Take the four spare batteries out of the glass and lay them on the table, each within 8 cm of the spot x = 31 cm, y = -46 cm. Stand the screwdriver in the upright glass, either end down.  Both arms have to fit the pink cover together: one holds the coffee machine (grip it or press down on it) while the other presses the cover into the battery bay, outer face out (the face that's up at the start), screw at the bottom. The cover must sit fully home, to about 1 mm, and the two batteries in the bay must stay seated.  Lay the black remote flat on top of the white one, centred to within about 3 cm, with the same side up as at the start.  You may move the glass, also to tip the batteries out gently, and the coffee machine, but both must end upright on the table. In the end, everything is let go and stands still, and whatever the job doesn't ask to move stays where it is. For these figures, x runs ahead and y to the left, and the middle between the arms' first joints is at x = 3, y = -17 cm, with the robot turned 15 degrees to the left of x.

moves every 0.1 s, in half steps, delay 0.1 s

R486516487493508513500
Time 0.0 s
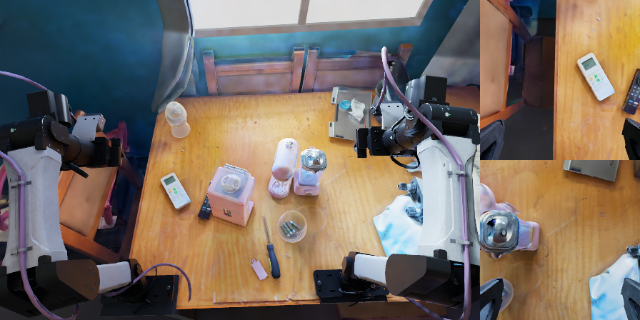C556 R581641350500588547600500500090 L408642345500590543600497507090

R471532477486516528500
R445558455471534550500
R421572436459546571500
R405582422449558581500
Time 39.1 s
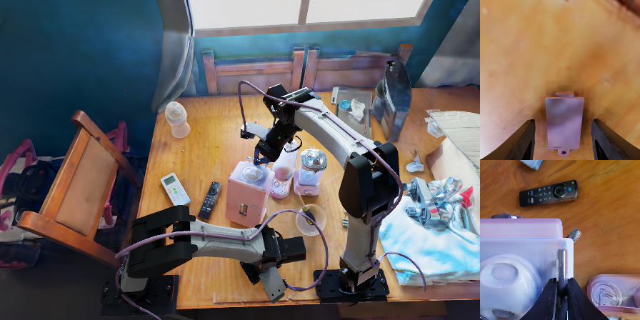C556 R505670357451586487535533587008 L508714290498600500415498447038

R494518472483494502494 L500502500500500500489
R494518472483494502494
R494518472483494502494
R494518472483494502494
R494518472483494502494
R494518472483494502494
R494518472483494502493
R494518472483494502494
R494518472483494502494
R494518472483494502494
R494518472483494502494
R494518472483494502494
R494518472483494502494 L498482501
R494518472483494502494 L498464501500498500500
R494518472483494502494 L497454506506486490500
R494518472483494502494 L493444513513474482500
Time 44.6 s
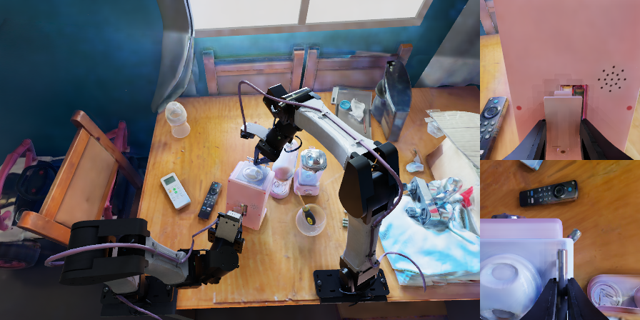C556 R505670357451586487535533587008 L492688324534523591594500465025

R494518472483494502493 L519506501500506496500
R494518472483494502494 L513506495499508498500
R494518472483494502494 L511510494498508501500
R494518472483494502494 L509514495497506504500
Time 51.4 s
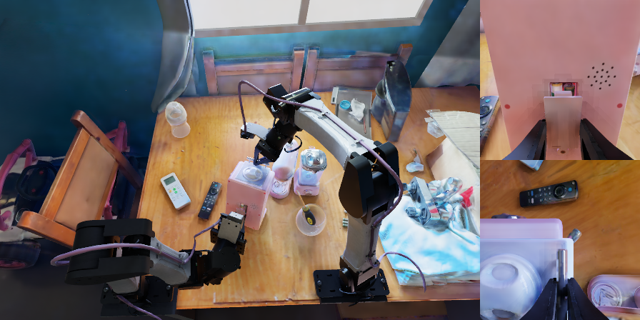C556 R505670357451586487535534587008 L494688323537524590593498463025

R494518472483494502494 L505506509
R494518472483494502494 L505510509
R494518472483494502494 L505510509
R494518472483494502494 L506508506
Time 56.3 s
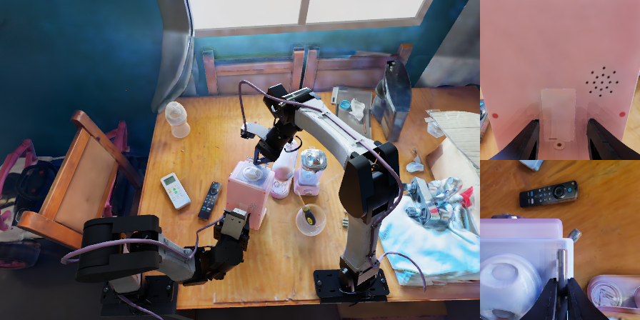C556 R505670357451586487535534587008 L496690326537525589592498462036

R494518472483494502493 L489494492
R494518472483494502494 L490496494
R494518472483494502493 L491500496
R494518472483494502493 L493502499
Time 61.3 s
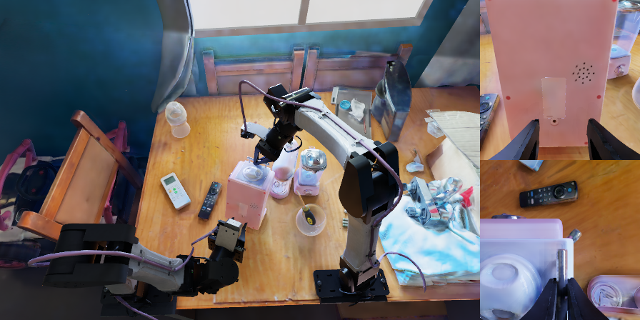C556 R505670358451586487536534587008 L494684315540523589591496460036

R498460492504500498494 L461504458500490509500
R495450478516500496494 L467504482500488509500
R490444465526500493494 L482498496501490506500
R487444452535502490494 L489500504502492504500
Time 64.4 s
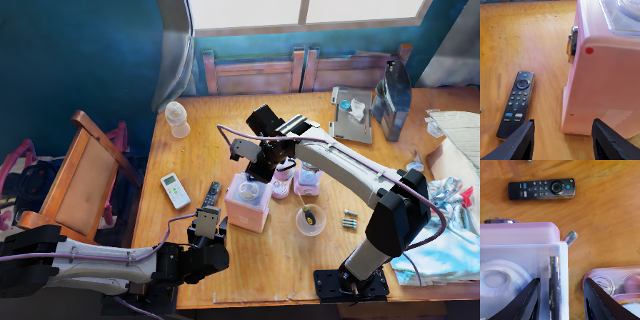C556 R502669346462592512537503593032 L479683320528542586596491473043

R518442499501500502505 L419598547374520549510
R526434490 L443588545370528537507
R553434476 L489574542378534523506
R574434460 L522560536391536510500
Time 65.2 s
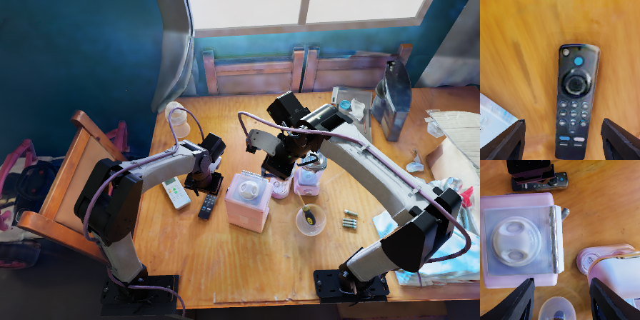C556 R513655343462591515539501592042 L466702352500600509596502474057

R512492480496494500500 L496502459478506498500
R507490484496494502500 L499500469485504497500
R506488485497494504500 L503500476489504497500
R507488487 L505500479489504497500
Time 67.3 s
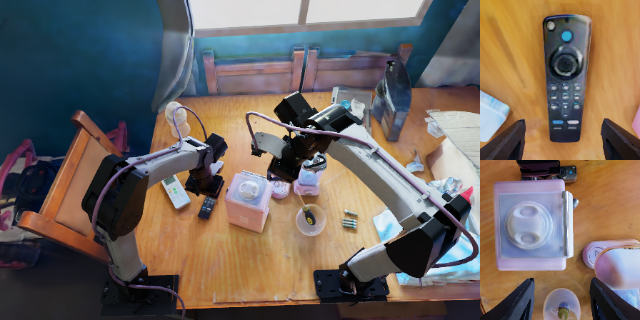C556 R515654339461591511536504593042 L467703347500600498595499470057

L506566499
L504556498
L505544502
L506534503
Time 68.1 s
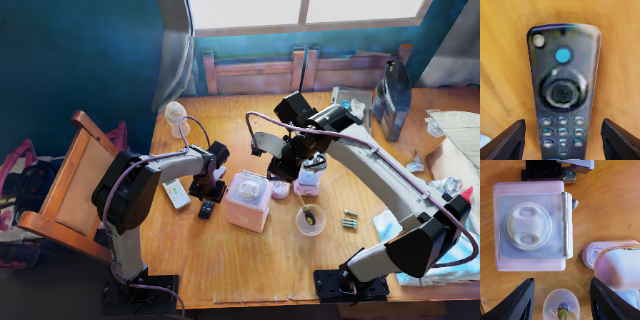C556 R515654339461591512536504593042 L468712348500600498595499470057

L500516496
L500516496
L499516494
L499514494498500501471
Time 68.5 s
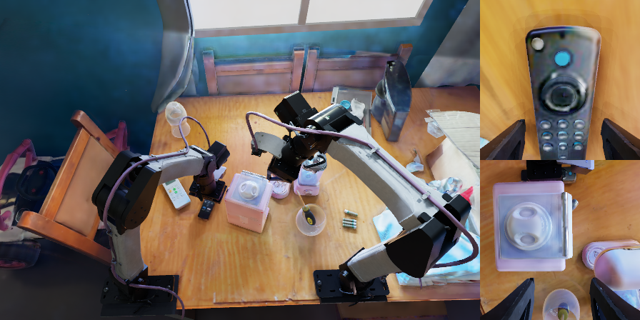C556 R515654339461591512536503593042 L468713348500600499595499470057

L500508496498500501471
L500502500500500500484
L500502500500500500491
L500500500500500500491
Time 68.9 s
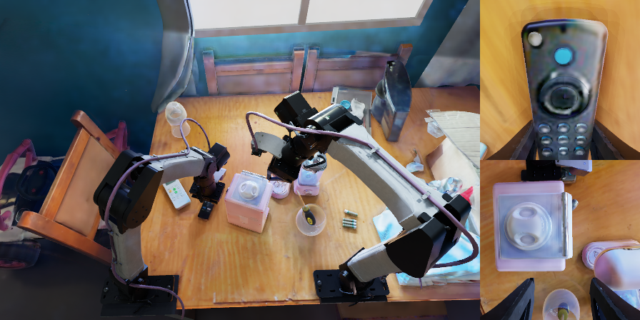C556 R515654339461591512536503593042 L468714347500600498595500470038

L500502500500500500491
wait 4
L499476498
L500452500
L500422500
L502394504
L490396510505490497490
L476410511504480495490
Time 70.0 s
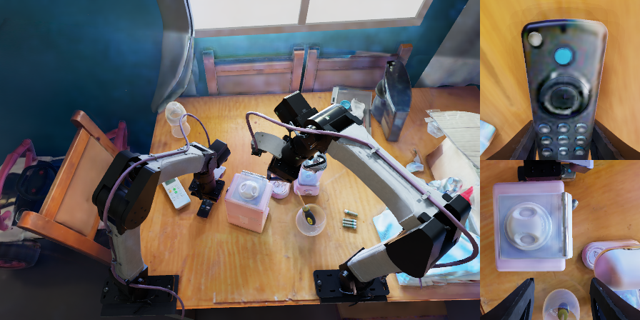C556 R515654339461591512536503593042 L468709347499600496595500470038

L438438516501452497490
L407454526497428499490
L385458536500410500490
L379460537503402501490
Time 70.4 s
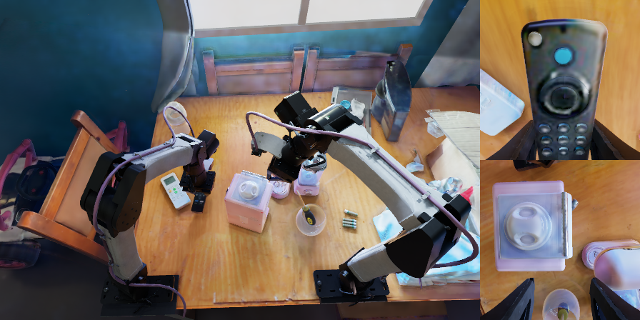C556 R515654339461591512536503593042 L459703350500600494600500493038

L388460532506406499490
L395464528507412501490
L421476518507432501490
L445486512507450501490
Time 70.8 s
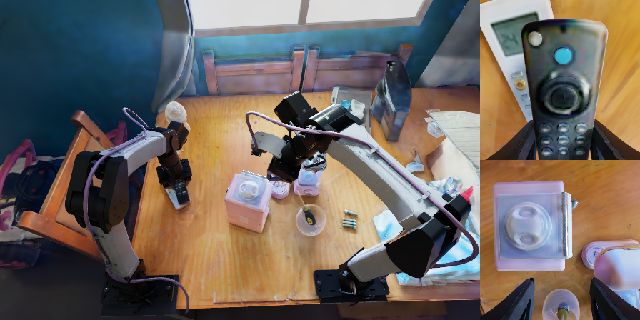C556 R515654339461591512536503593042 L441702356501600495592501540038

L472502506507470501490
L483514507509484500490
L490506510510492501490
L491496512509494500490
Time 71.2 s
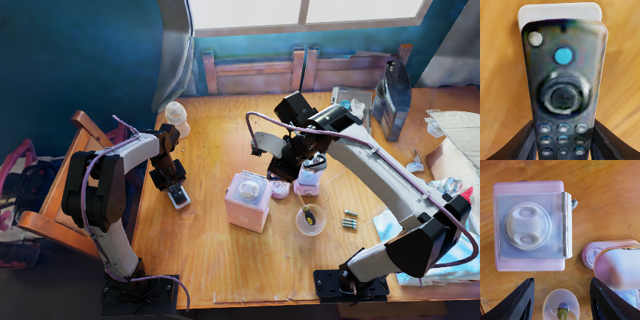C556 R515654339461591512536503593042 L437705355501600495585502553038

L491486516509496500490
L491486512507496501490
L490486508505496502490
L489486506
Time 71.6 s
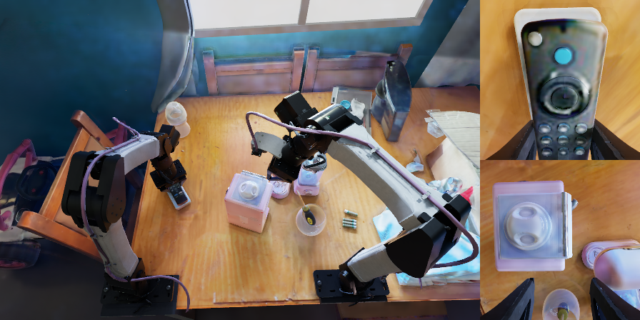C556 R515654339461591512536503593042 L437706356502600497584500554038

L489486506
L491486505
L495486503
L497488504
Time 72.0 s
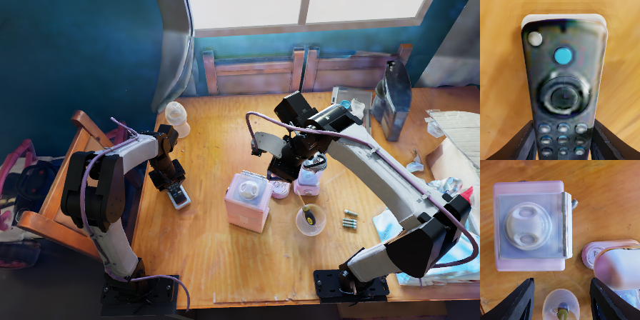C556 R515654339461591512536503593042 L436705356502600497583500555038

L499490503
L500496500
hold
hold
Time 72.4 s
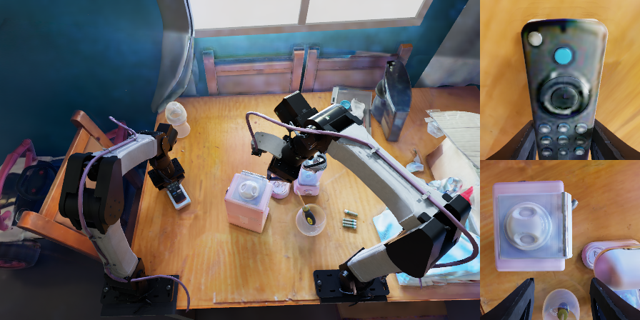C556 R515654339461591512536503593042 L435704357501600499583500555038

L502512499
L501524502
L500530500
L502536499
L501538497
L502538499
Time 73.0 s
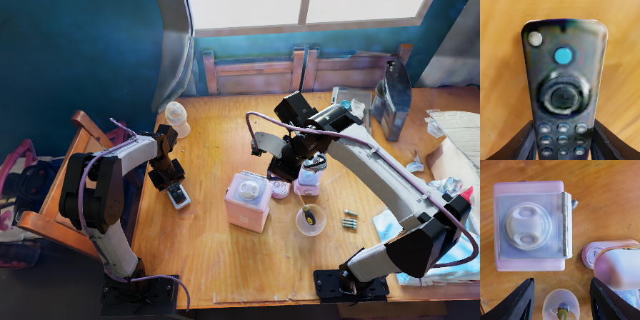C556 R515654339461591512536503593042 L435705357501600500583499555038

L501536497
L501532497
L500530496
L500528496
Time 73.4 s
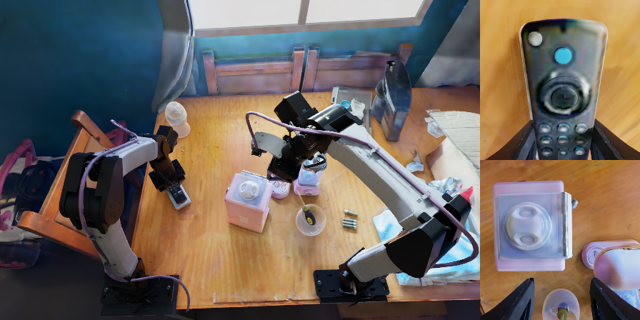C556 R515654339461591512536503593042 L435707357501600501583498555038

L501528493494502501523
L501528493494502501523
L501524493494502501516
L500514496
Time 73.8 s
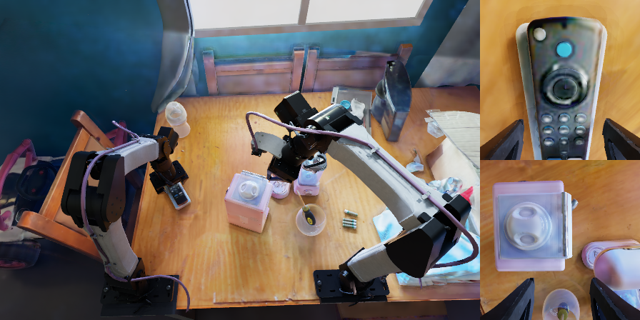C556 R515654339461591512536503593042 L435709357501600500583499555060

L501504497
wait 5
L500478500
L500458500
L500432500500500500506
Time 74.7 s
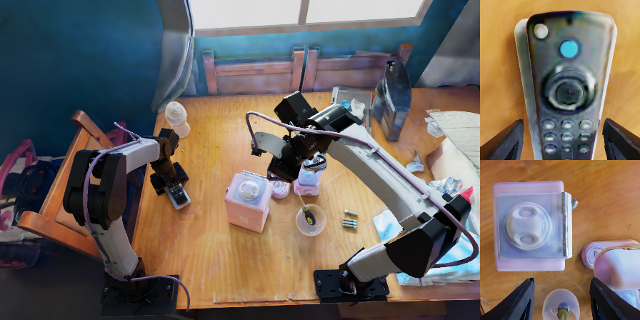C556 R515654339461591512536503593042 L435710356501600498583501555060

L501408506504500498506
L502386508
L501378502
L500394496
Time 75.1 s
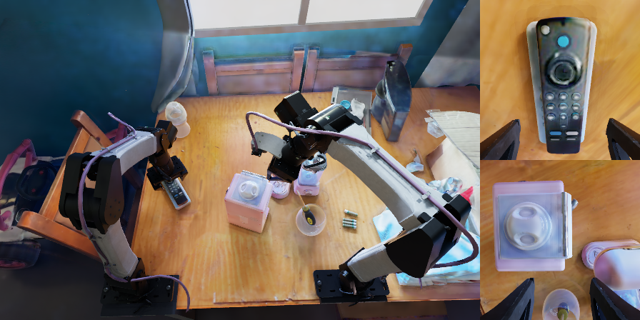C556 R515654339461591512536503593042 L436700358501600499583500555065

L498414488
L499444485
L499462487
L500470491
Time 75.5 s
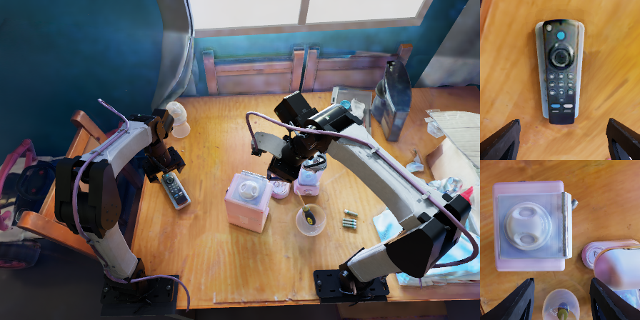C556 R515654339461591512536503593042 L435690357501600498583501555065

L501472497
L502472504
L501476506506500499500
L500484504
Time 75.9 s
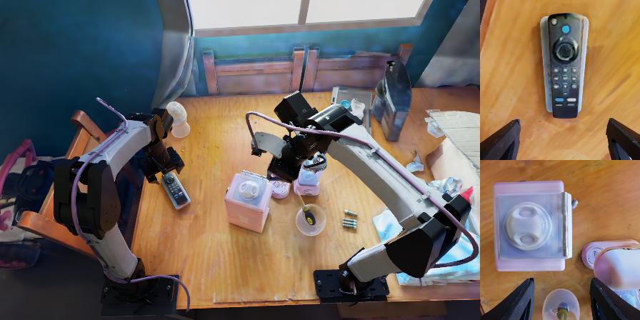C556 R515654339461591512536503593042 L435688356501600497583501555065

L500494500
hold
hold
hold
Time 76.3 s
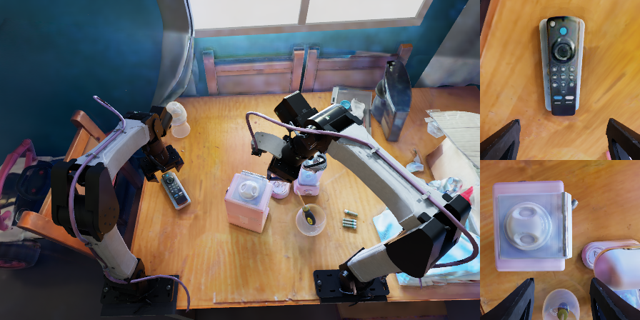C556 R515654339461591512536503593042 L435686357501600499583500555065

hold
hold
hold
hold
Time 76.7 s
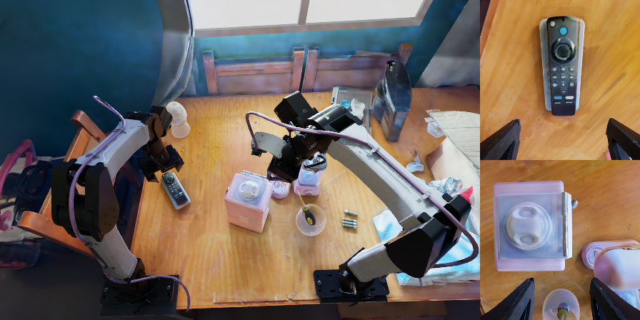C556 R515654339461591512536503593042 L435686357501600499583500555065

hold
hold
hold
hold
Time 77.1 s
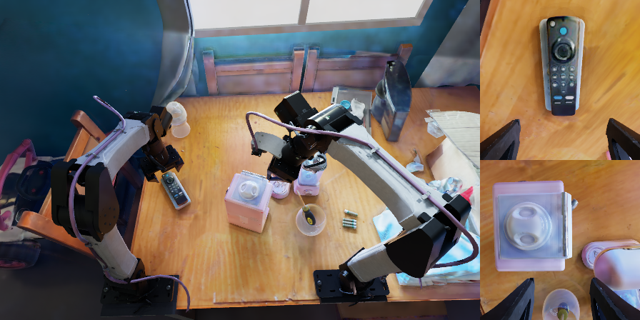C556 R515654339461591512536503593042 L435686357501600499583500555065

hold
hold
hold
hold
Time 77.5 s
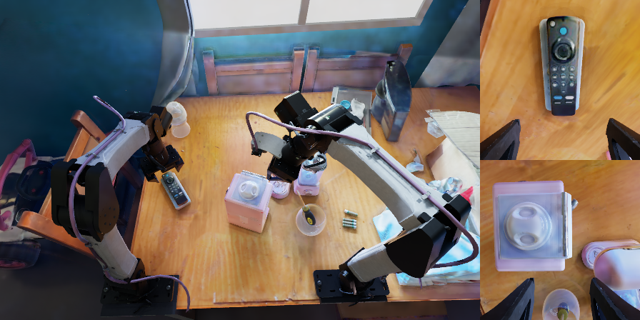C556 R515654339461591512536503593042 L435686357501600499583500555065

done
